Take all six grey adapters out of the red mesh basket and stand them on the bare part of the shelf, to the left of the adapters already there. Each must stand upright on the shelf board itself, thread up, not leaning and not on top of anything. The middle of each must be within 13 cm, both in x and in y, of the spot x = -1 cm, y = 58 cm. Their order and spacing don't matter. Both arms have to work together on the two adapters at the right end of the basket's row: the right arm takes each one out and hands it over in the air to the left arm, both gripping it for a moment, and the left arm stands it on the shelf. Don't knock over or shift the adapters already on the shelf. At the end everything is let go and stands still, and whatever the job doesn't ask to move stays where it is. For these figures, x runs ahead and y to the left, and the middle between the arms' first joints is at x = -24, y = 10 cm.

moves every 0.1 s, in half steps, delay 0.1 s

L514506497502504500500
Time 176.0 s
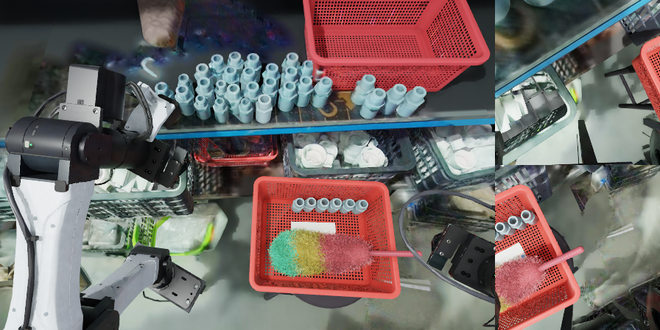C565 R590626269523588542588500453098 L460626315524588541588498452098

L526514497504508499500
L542522494506512499493
L546520497509512496493
L561526498513516495490
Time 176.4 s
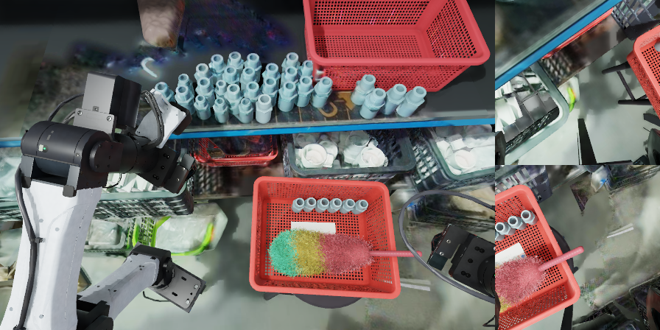C565 R590626269523588542588500453098 L465630313526589538584499446094

L574532501515518493493
L596544501516522491488
L609550504518524488491
L626558507522526485485
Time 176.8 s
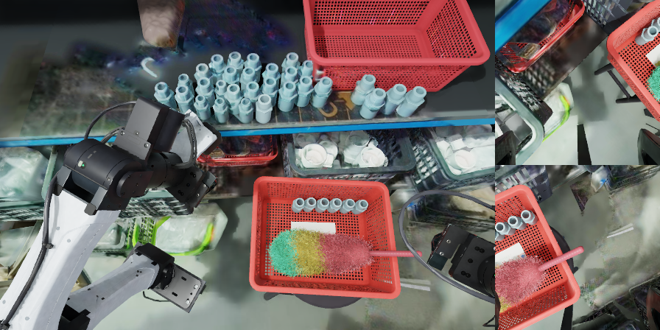C565 R590626269523588542588500453098 L477639310533588536574500433080

L637562511525528481489
L646566515526530476485
L651568520525530474491
L652572524523530473487
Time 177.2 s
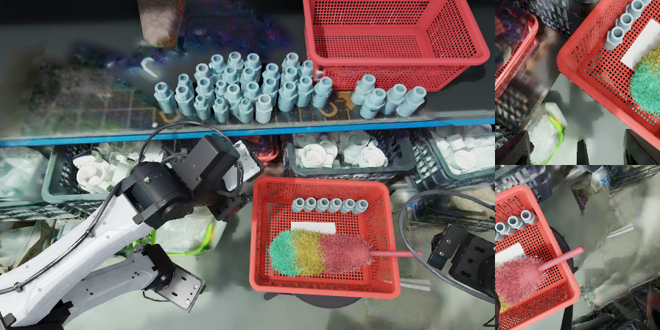C565 R590626269523588542588500453098 L497654306542585532558502418061

L652572526521530471492
L640568527521526471491
L634562526521526471494
L615552523519522472494
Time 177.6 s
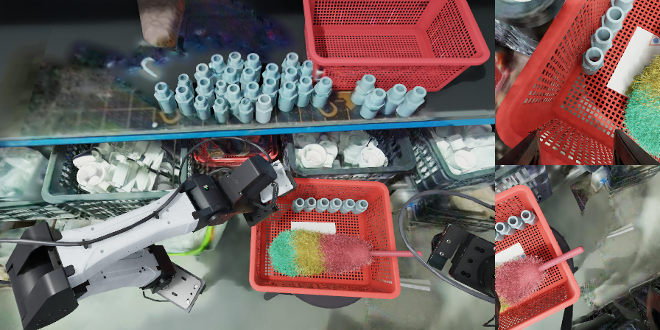C565 R590626269523588542588500453098 L517675308551582528544503410046

L601546524515518472500
L580534522513514475500
L566528521512512479500
L550516514511510482500
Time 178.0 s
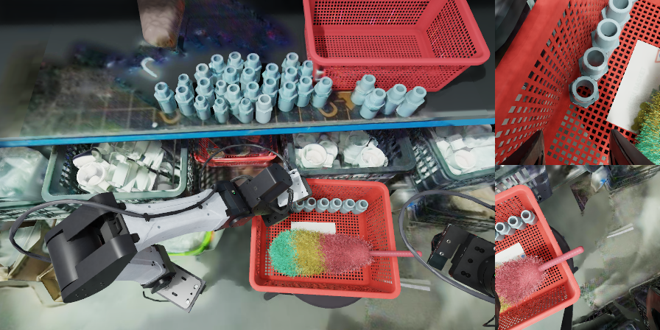C565 R590626269523588542588500453098 L526685311556578528539504408044

L541510510507508484500
L530500506505506487500
L523496503504506491500
L516494501503506493500
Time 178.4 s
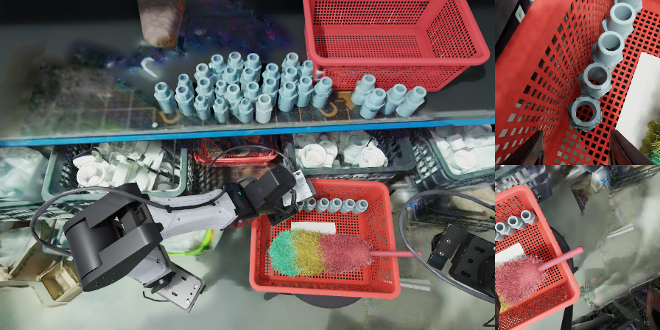C565 R590626269523588542588500453098 L530688313560575529538505408044

L512496498501504496500
L510498498501504496500
L510498498501504496500
L510498498501504496500
L510498498
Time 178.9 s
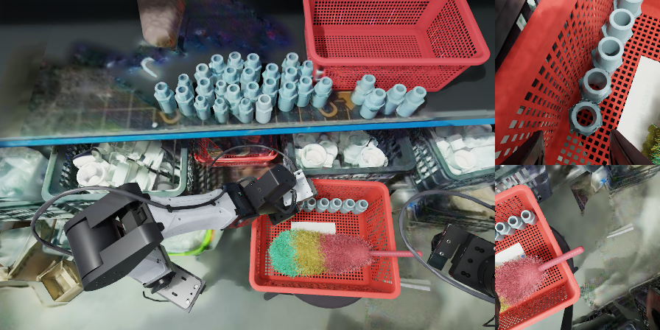C565 R590626269523588542588500453098 L531688313561574529538505407044

L507498496
L507500496
L505500497
L505500497
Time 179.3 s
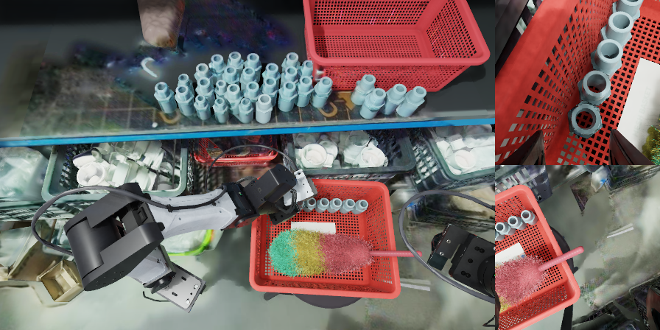C565 R590626269523588542588500453098 L531688313562573529537505407044

L505500497
L505500497
L505500497
L505502497
L505500497
L504500497
L504500497
L504500497
L504500497
L504500497
L510506498
L516512497
L522526498
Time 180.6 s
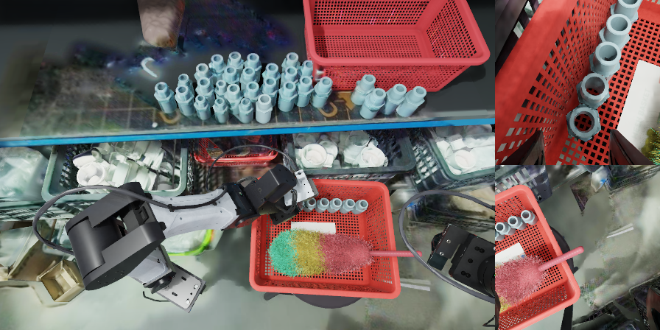C565 R590626269523588542588500453098 L532688313562573528536505407044

L525532501
L524532505
L520530508
L516522509503496495500
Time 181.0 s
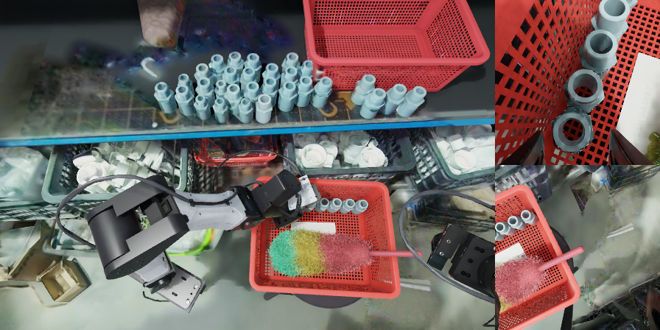C565 R590626269523588542588500453098 L534695312561575526534505406044

L510518508503496495500
L506508507503496495500
L504502507501496496500
L504498507502496498460
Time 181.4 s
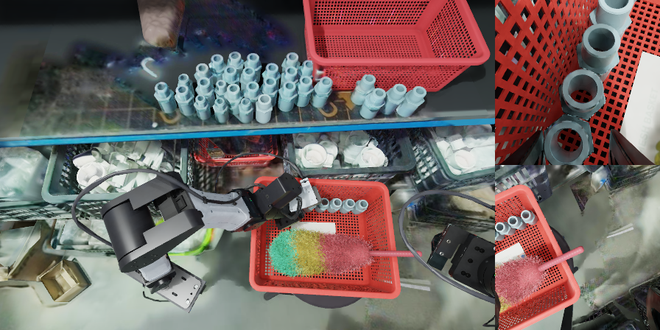C565 R590626269523588542588500453098 L536698312562574526534505406044

L501498506502496498460
L497506505498496502476
L495506503498496502476
L494494501498496502476
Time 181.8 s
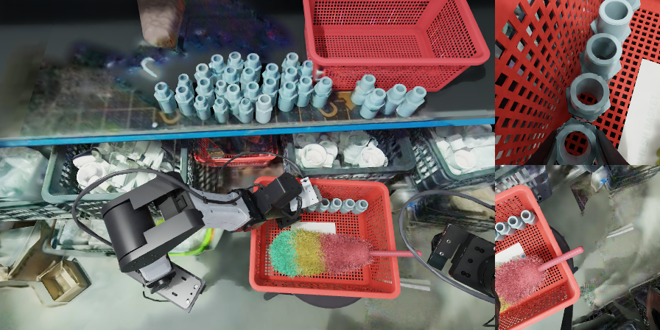C565 R590626269523588542588500453098 L537697312564572527534505406024

L494482501
L491460498
L489436494
L486404491
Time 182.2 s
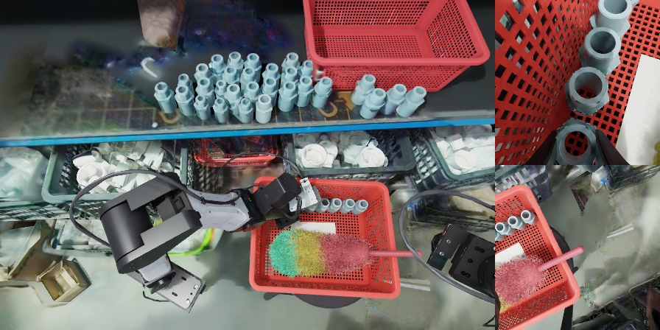C565 R590626269523588542588500453098 L535696312563573526534505406024

L484382491
L473372487
L461372481498494502490
L455386479495494507490
